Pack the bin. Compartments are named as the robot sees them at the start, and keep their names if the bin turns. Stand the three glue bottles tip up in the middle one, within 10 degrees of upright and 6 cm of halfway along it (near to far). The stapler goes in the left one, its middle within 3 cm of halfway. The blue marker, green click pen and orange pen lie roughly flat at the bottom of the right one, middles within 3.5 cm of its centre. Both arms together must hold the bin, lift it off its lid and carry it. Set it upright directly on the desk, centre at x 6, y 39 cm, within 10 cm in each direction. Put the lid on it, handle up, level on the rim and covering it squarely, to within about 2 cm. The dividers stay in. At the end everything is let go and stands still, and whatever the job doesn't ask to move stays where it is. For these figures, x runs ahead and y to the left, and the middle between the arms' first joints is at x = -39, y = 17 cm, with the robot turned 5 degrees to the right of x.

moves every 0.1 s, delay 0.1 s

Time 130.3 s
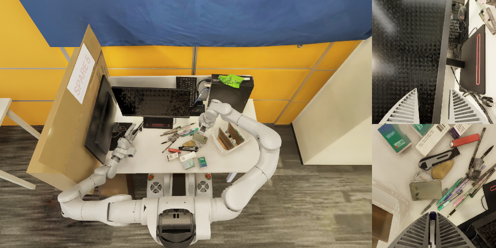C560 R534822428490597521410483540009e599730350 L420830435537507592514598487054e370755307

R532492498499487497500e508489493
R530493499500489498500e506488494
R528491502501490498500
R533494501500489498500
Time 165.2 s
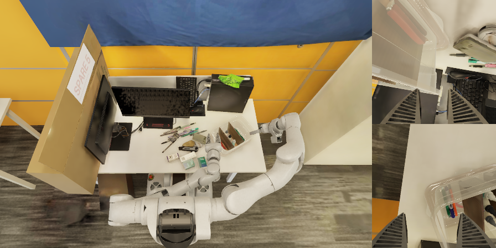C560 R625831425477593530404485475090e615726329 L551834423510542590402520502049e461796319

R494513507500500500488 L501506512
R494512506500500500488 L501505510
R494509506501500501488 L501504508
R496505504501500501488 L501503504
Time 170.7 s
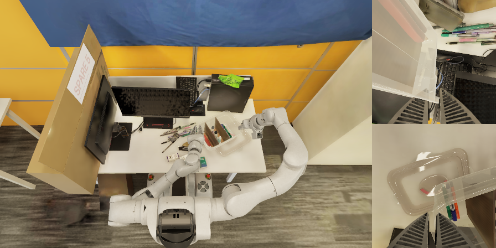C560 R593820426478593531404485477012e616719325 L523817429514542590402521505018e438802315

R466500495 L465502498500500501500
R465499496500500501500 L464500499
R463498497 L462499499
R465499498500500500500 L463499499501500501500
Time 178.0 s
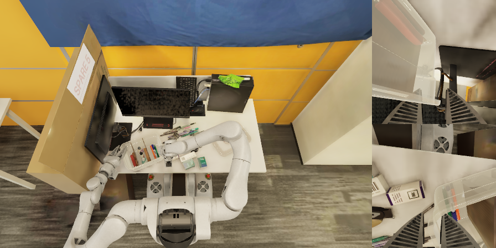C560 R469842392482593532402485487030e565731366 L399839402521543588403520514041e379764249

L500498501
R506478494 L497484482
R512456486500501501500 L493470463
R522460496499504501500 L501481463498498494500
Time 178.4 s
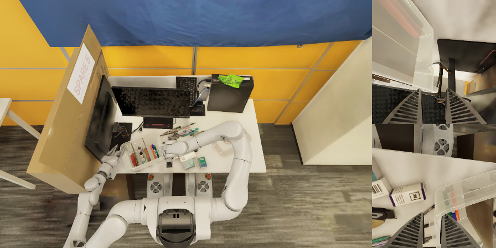C560 R471838389481593532402485487030e567729366 L397833399521541589403519514041e380762245

R532477506498507500500 L506492473497496489500
R535484507497508500500 L505491480498495489500
R536490508497508500500 L506494487498494489500
R538495510497508500500 L507498492498494489500
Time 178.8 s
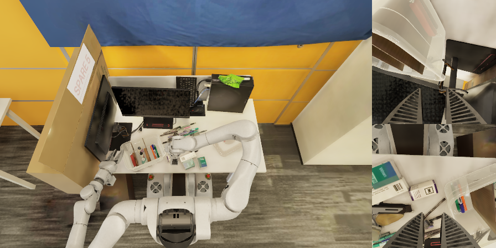C560 R482829390483594530401484496030e578723362 L399826390521540589405532508041e384756235

R538497509497508500500 L507497495499494489500
R524497506498505500500 L505499497499496493500
R524497506498505500500 L505499497499497492500e502499497
R532498507497507500500 L507497497499496489500e503499496
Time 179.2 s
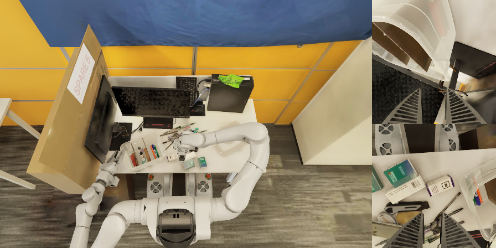C560 R495828393486595528402484506030e588722357 L401825388520538590410544501041e387757232

R536497509497509500500 L507497496499494489500
R524497506498506500500 L505498497499496493500
R525497507498506500500 L505497497499497493500
R533498508498507500500 L506497496499495490500
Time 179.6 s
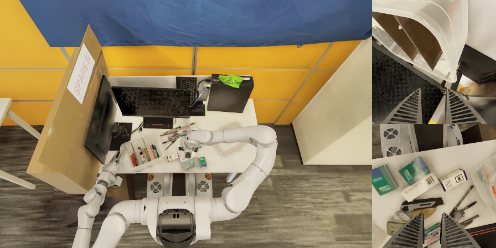C560 R506828396488596526403484516030e595722352 L403823388519536591416555496041e389758230

R538497510497509500500 L507497496499495488500
R525496507498506500500e511493489 L505499497500497492500
R525496507499506499500e510494489 L505499497500497493500
R530495510498507500500 L506495498500495490500
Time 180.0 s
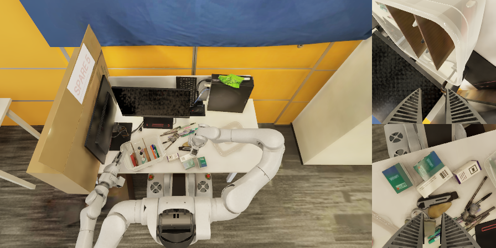C560 R518828399491597524405485526030e602721347 L406822386518534592425565491041e391759228

R537497510497508500500 L507494498499495488500
R525497506498506500500 L505496498500497492500
R524497506499506500500 L505497498500497493500
R532498507498507499500 L506496498500496490500
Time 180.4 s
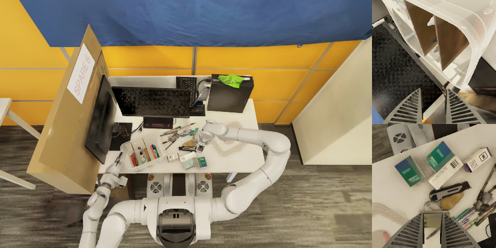C560 R529828402493597522407486535030e606722342 L408820386517532593434574487041e394760226

R537497509497509499500 L507495498500495488500
R524496506498506500500 L504496498500496492500
R524497506499506500500 L504496498500497492500e502498497
R532498507498507499500 L506496498500496489500e503499497
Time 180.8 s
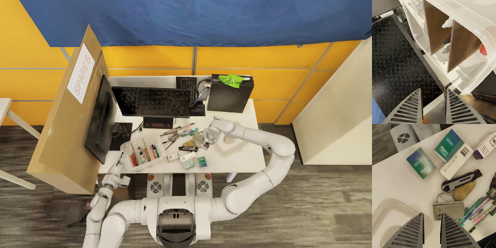C560 R541827405496598520411487544030e609722337 L410818385516529594446582484041e398762224

R536497509498509499500e506496490 L507496497499496489500
R524497506499506500500 L504497497499497493500
R522494508499505500500 L504498497500497492500
R530497508498507500500 L506497497500496489500
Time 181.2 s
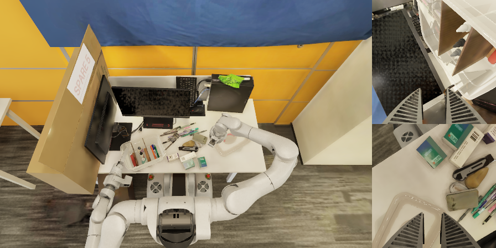C560 R553827407499598518416490553030e612722334 L412816385515527595458589482041e399762223

R536498508498509499500 L506495497500496488500
R523498505499506500500 L504497497500497492500
R523499505499505500500 L504498497500497492500
R531501506498507499500e501496497 L506497497500496489500
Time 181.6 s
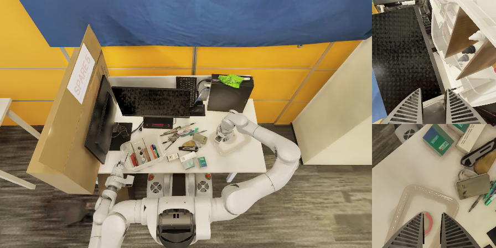C560 R564827410501599516421491561030e613723332 L415815384514524596471594481041e403763222

R536502507498508499500e501496498 L506496497499496488500
R521497508500505500500 L503498497499497493500
R521500506499505500500 L504498497500498493500
R529504505499507500500 L506497497500497489500
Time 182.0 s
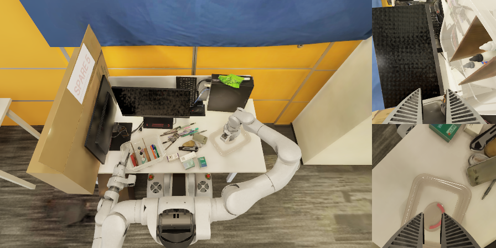C560 R576829413504599513427494568030e614723331 L417813383513522597485597480041e406764220

R534508504498508499500 L507496497500496487500
R521507501498505500500 L504497497500497492500
R521509501498504500500 L503498497500498493500
R527513501499505500500e499500502 L506497497500497489500
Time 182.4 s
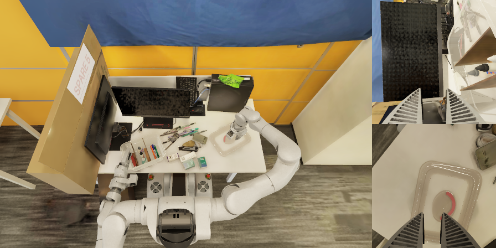C560 R587831415506599512433496574030e614724330 L419811383512520597499598480041e409764219

R532515501498507499500e499501502 L508495497500497488500
R519504505500504500500 L504497498500498492500e502498498
R517509503500504500500 L503498497500498492500
R525515503499505500500 L506496497500497489500
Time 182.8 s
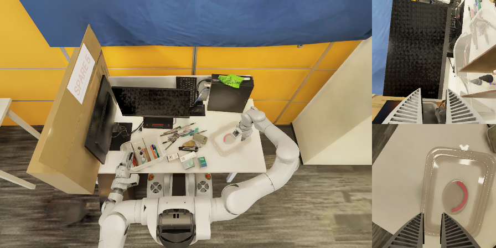C560 R598836416508599510439497579030e613725331 L421810382511518598513597481041e411764218

R528517502499505499500 L506496497500497488500
R517512501499503500500 L503498497500498492500
R514509501499503500500 L504499497500498494500
R513509502499503500500 L505498498500498493500
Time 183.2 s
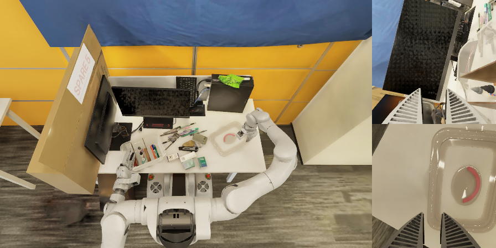C560 R608842417510599508444499583030e613727332 L423808381510516598526595482041e414764217

R511508502 L503497498500498494500
R508506502500502501500 L502498498500499495500
R506504502 L501499498500499495500
R504503502500501500500 L502500498500499496500
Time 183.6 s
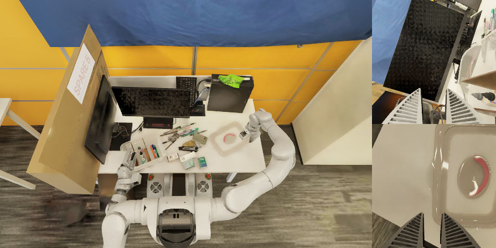C560 R614845417511599507447500585030e612729334 L425807381509515599534593483041e415765216

R502503502 L502500498
R501502503500501501500 L502500498500500498500
R501501503 L502499499500500497500
R501501502500501501500 L502500499
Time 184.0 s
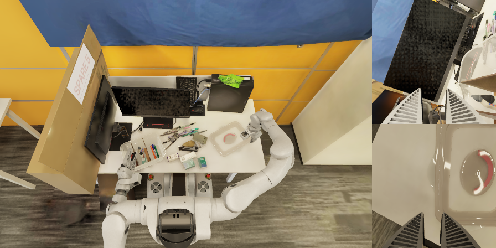C560 R616847417512599506448501585030e611730334 L425807381509514599537592484041e416764216

R501501502 L502500499500500498500
R500501503 L502500499
R498500502 L502501499
R496499502 L501501499
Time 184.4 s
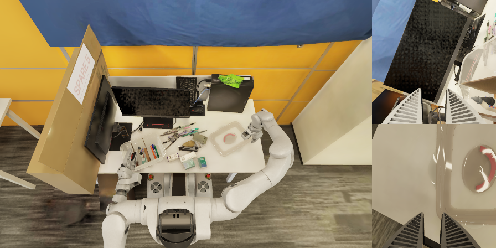C560 R618848417512599506449501586030e611731335 L426806381509514599538591484041e416765216

R496498502
R496498502
R496499502
R497499501
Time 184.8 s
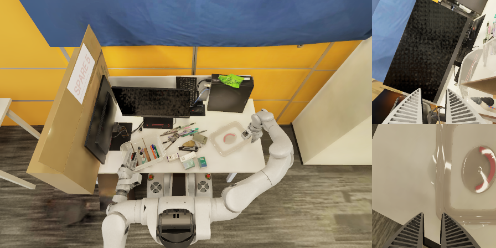C560 R618847418511599506449501586030e611731335 L426806381509514599538591484041e416764216

hold
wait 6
R501513502500501500494
R502524502500501500494
R503524498500500499488
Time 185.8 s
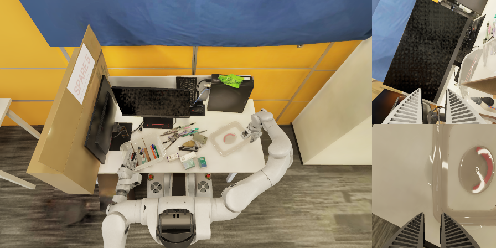C560 R617850419510599507449500586027e610732336 L426806381509514599539591484041e416764216

R502521498500500499491
R504519500500500499495
R505517499
R503514499
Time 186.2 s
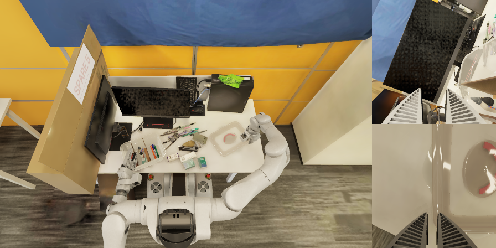C560 R617858419511599507449499586017e609736338 L426806381509514599539591484041e416764216

R502512499
R501510499
R501508499
R501507499
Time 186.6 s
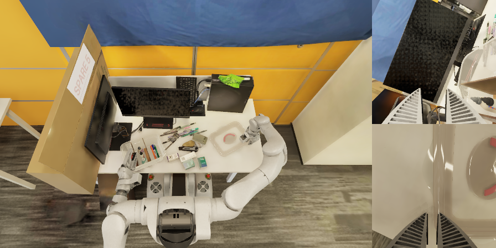C560 R618861419511599507449500586016e608738339 L426806381509514599539591484041e416764216

R501507499
R500507500
R500507500
R501505499
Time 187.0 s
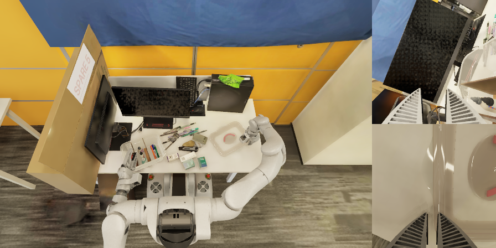C560 R618864419511599507449500586016e607739339 L426806381509514599539591484041e416764216

R501503499
hold
hold
hold
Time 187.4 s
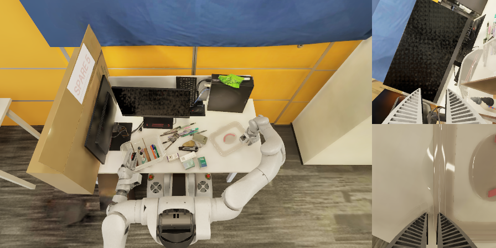C560 R618864419511599507449500586016e607740340 L426806381509514599539591484041e416764216

R500501499499500500483
R500501499499500500483
hold
hold
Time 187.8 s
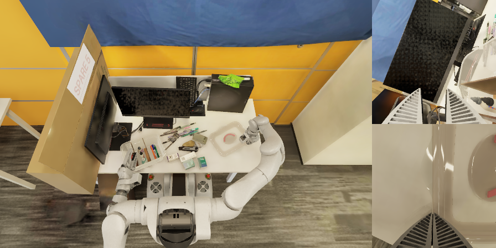C560 R618864419511599506449500586000e606740340 L426806381509514599539591484041e416764216

hold
hold
R500487497502499506500 L503498500500498491500
R500472495505499513500 L506496501499497483500
R501462497507500516500 L507497501499497482500
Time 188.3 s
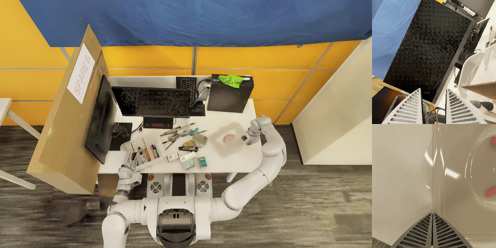C560 R617862417505600507448496586000e608739337 L427806381509513599547587484041e418765216

R500459499508500516500 L507495502500497482500
R487467498506502512500 L505496502499497484500
R476476497503505508500 L505496502499498486500
R473481498502505507500 L504496502500498489500
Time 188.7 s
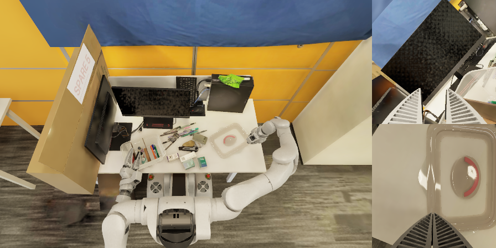C560 R613850415486598514452480585000e614736328 L430805381508512599568572486042e421766215

R473486497501505504500 L504497502500498490500
R470490496500506503500 L504497503500498488500
R466490498500507503500 L504496503500498488500
R480494499500504501500 L502497502500499493500
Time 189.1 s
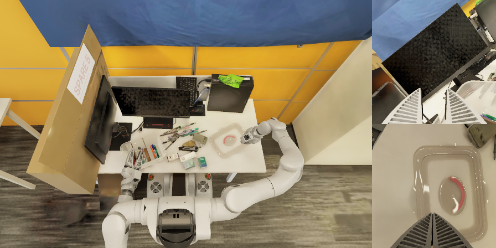C560 R600845413480597516460477589000e617734321 L432803381507510599580559488042e423767215

R479493498499504501500 L502497502500499493500e499501501
R472493496499506502500 L504497502500499490500
R466492496499506503500 L505497502500499489500
R480495497499504501500 L503498501500499493500
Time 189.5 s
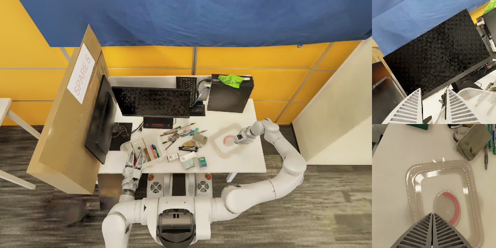C560 R589843411479596516466478591000e618733318 L433802382507509599588547490042e424767215

R480494497499504501500 L503497502500499493500
R472493496499506502500 L504496502499499489500
R467492495499506502500 L505496502499498488500
R480495497500504501500 L503498501500499493500
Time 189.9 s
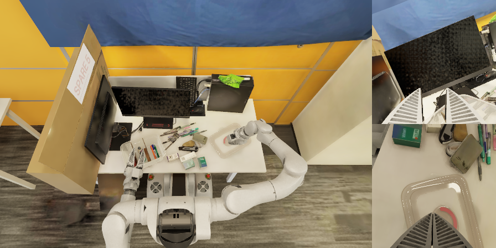C560 R578841409477596515473479594000e619732317 L435801382506509599594534491042e426768215

R480494498500504502500 L502499501500499493500
R472492496499506502500 L504498501500499490500
R467490496499506502500 L505497502500499488500
R479491500500503501500 L503498501500499493500
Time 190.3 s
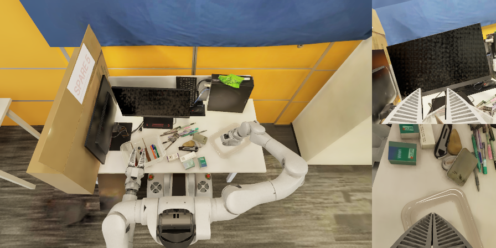C560 R567839406476596515480480596000e619731318 L436801382506508600597521493042e429768215

R479490501500504501500 L503497502500499493500
R471488500499506502500 L504497502500499489500
R467486499499506503500 L505497502500499488500
R480491500500503501500 L503497502500500493500e497501501
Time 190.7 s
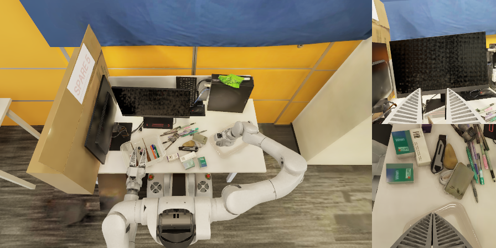C560 R556835404474595514488482598000e618729320 L438800383505507600600507494042e431769215

R480490500500503501500e497488509 L504497502500500493500e496501501
R471487499500506502500e496487513 L505497502500499490500
R469485499500506501500 L506496502500499488500
R481490500500503501500 L503497501500499493500
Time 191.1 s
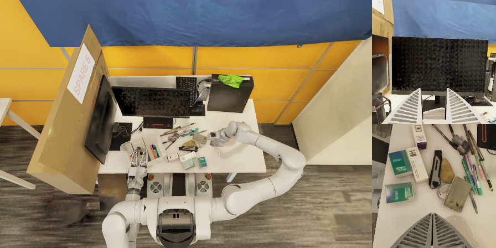C560 R545832402472595515495483598000e616726324 L439799383505506600600493496042e431769216

R481491499499503501500 L503497501500500493500
R473488497498506502500 L504497501500499490500e497501501
R469488494498506502500 L506497501500499488500e497502501
R482494496499503500500 L505498501500500493500
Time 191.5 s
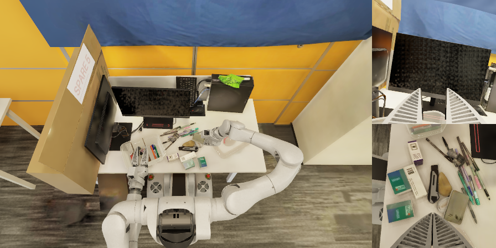C560 R534826401469594515503485599000e614723330 L441798384504505600598479497042e432770216

R482494496499503500500 L504498501500500493500
R472489495498506502500 L505497501500500490500
R469488494498506502500 L506497502500500488500
R482495496499503500500 L504498501500500493500
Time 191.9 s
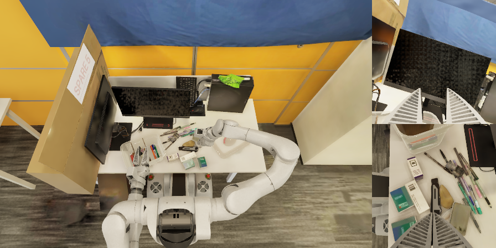C560 R523822399468593515510488599000e611721335 L442797384504505600594466498042e432770216

R482495495499503501500e492503512 L504497501500499493500e496502502
R473490495498505502500e489504516 L506496502501499489500e496502502
R470491492497506502500 L507495502501500489500
R483497495498504500500 L504497501501500494500
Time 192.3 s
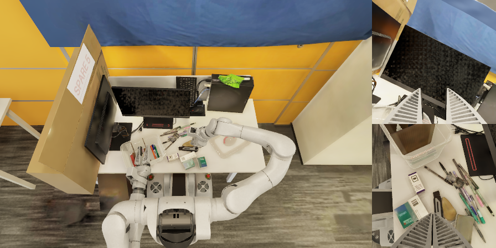C560 R512817397466593515517490598000e606721341 L444796384503504600588453499042e433770216

R483495497498504500500 L504496501500500493500
R474490496498506502500 L505496502500500489500
R469488496498506502500 L506496502501500488500
R482494497499503500500 L504497501501500493500e495502502
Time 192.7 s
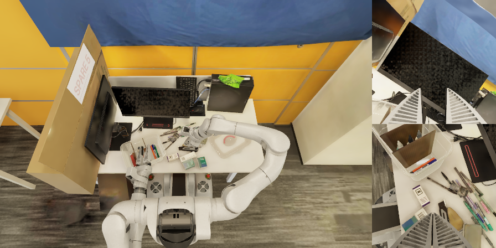C560 R502814394464592515525494597000e601720347 L445795384503503600581441500042e434771216

R482494498499503500500 L504497501500500493500e494502502
R474490496498505502500 L506496502500500490500
R469487497498505502500 L506496502501500488500
R480492499499503501500 L504497502501500493500
